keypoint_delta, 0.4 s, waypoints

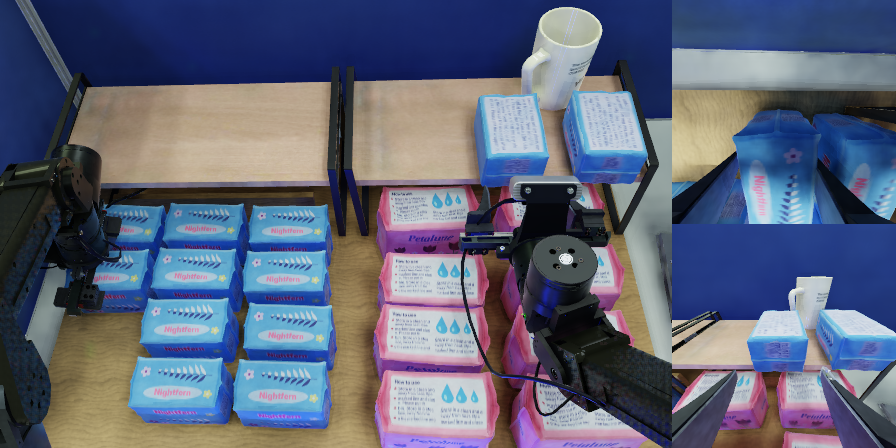R 197 662 470, 2 14 99, 100 1 -2, 88. L -390 788 436, -20 98 4, 3 -4 100, 73. Camera 859, -5 83 55, 100 6 0

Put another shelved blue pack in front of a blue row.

R498505519497497501506497499 L504483498500501503499499494
